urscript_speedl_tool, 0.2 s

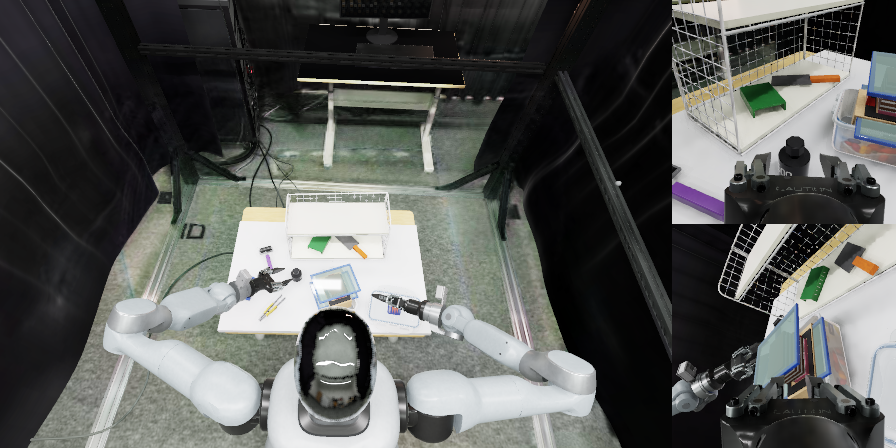R 157 1250 551, -82 38 43, 49 85 18, 25. L -173 1333 675, 67 50 55, 63 0 -77, 56. Camera 1406, 1 82 57, 100 -1 0

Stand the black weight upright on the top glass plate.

speedl(in_tool([0.000, 0.000, 0.000, 0.00, 0.00, 0.00]), a=5) # right
rq_move(192) # right
speedl(in_tool([0.003, 0.005, 0.083, 0.00, 0.00, 0.00]), a=5) # left
rq_move(116) # left
